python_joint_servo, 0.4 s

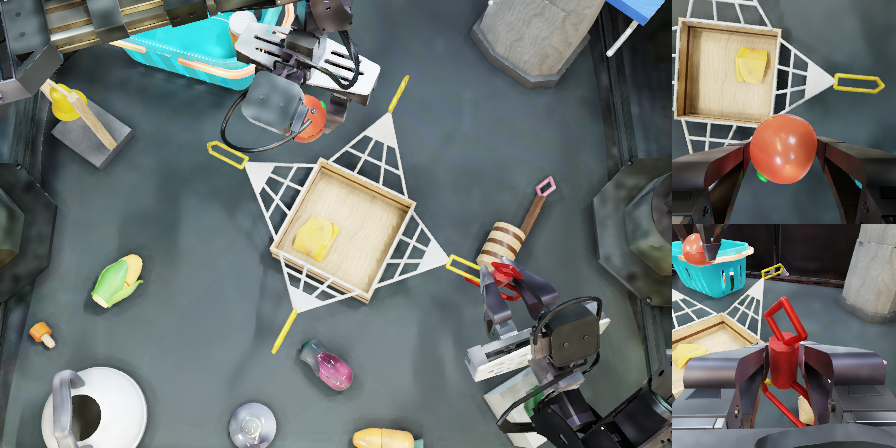R joints 55 16 31 -54 101 147, -88 -202 138, 92 32 -23, 33 -95 -1, 18. L joints 18 29 -28 -12 99 127, 101 20 160, -24 11 -96, 36 93 2, 49. Camera -242 -14 848, 29 0 -96, 0 -100 0
right.servo_j([0.960, 0.288, 0.542, -0.945, 1.770, 2.568])
right.gripper.move(0.018)
left.servo_j([0.320, 0.514, -0.485, -0.202, 1.733, 2.211])
left.gripper.move(0.049)

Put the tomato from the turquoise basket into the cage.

right.gripper.move(0.000)
left.servo_j([0.230, 0.614, -0.535, -0.218, 1.671, 2.205])
left.gripper.move(0.007)
